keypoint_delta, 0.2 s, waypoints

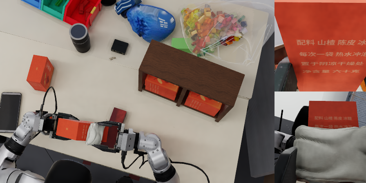R -117 1097 201, -98 -13 13, 16 -27 95, 56. L -190 1158 231, 90 -37 -23, -15 24 -96, 49. Camera 1392, 0 96 29, 100 0 0

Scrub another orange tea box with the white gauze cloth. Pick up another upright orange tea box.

R528527504505495542493515467 L499499500507489540494509457
